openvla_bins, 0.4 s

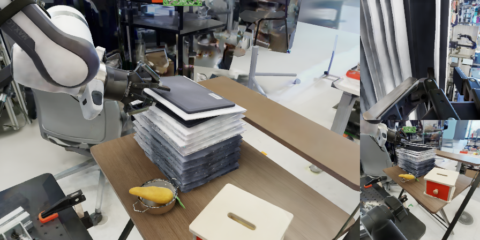R -45 -66 778, 82 13 56, 35 -89 -30, 32. Camera 572, 0 -86 -51

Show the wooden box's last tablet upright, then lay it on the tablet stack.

115 134 121 125 125 131 92
